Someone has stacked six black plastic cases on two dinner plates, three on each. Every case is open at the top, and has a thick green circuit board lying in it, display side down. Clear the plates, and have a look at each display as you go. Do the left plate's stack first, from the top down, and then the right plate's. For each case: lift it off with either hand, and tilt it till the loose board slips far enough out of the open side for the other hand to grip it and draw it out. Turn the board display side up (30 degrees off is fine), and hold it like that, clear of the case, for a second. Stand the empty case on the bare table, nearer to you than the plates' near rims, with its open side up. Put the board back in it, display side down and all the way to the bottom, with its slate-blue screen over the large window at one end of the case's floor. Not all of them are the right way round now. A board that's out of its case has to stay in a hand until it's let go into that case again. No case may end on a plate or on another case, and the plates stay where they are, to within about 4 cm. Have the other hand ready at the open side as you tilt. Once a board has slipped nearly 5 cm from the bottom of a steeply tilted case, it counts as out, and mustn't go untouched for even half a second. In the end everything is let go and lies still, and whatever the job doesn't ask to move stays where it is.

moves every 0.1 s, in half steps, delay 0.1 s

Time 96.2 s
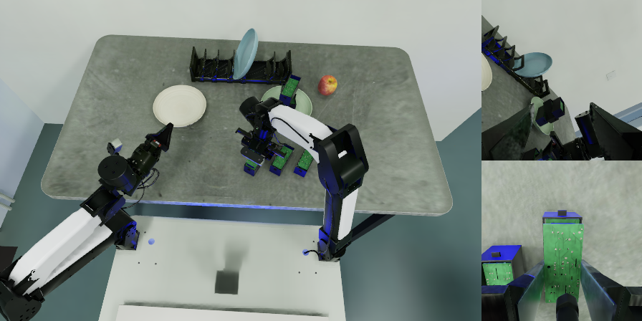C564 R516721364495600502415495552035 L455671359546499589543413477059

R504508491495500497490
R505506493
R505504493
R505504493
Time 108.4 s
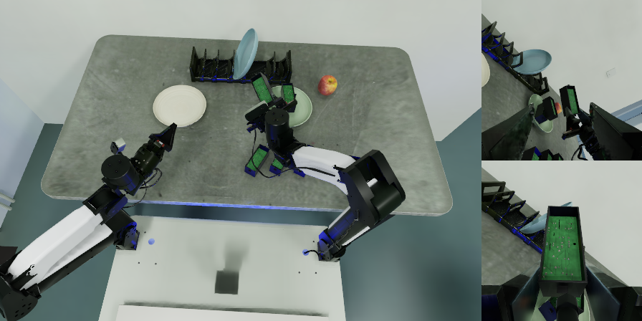C564 R522684396490521597577440521040 L459672360548500588543413477059

R458450463536476475490 L563498523504498489500
R458450463536478475490 L563494523504498489500
R460450463538480475490 L563488523504500487500
R463450464538482477490 L564486525503502485500
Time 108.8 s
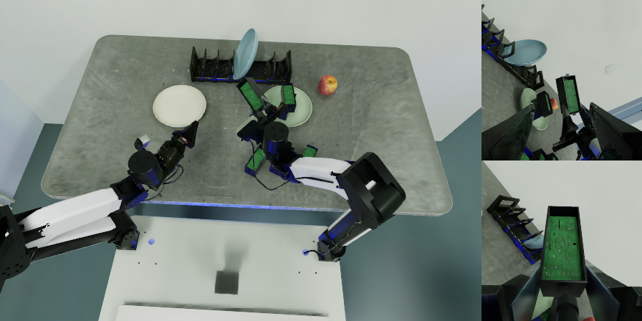C564 R514680389478507597562424519040 L472674364549499587541412476059

R467454467540482476490 L566488524501502486500
R480462479528488487490 L537490515502500489500
R484464481526490487490 L531488514502500491500
R484464481528490487490 L534490518500502492500
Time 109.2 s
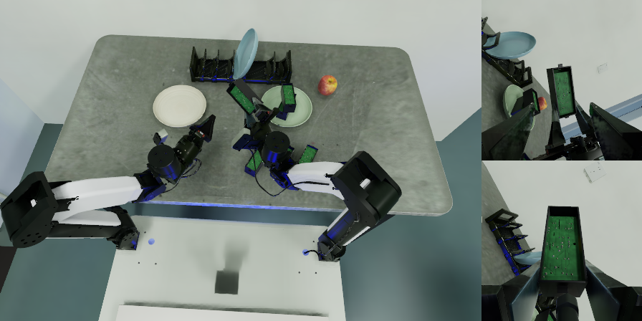C564 R509676384470495595548413511040 L483672367551495586535410474059

R482466481528490487490 L537492515499504492500
R485466483528490487490 L529490513499504492500
R489466484528492489490 L525490512499504492500
R491468483527492491490 L520492510499504492500
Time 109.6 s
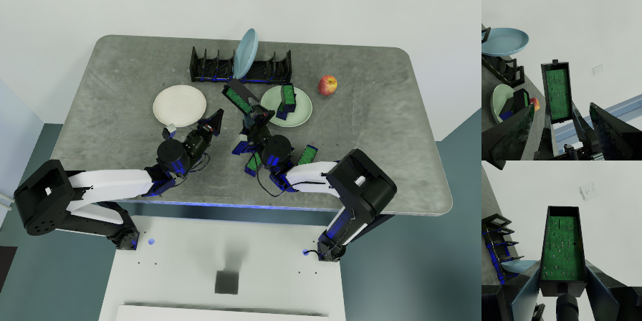C564 R506674382464487592538408501040 L489670370551493585530408474059

R493470487523494492490 L514494510499504494500
R493464487530494488490 L517490513499504494500
R496462489537494483490 L521488514499504492500
R498466488528494489490 L514494510499502494500
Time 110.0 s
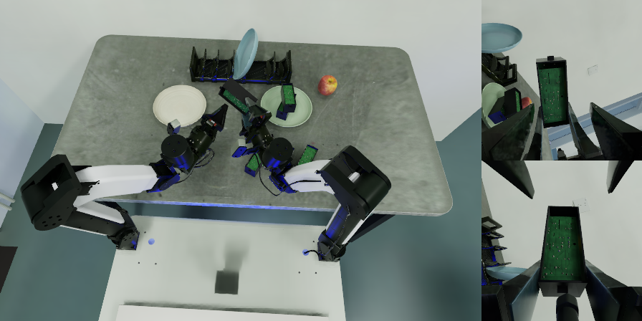C564 R504672381459478589529405490040 L492667373553490584526407473059

R500472490518496497490 L505502505
R502480491509498502490 L500504502
R503482493507498503490 L500504502
R503484493507498503490 L500504502
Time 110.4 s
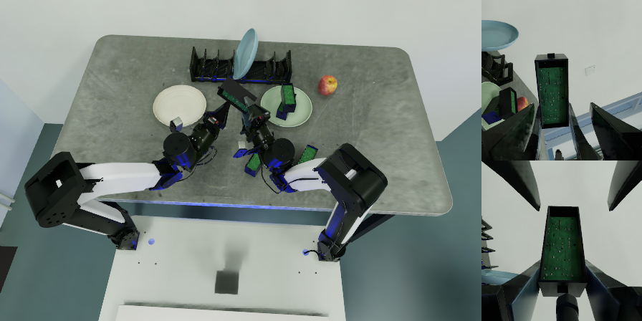C564 R504670380457474586525405484040 L493667373553489584524407473059

R503484493507498503490 L500504502
R503486493505498503490 L502504502
R502490498
R502494498
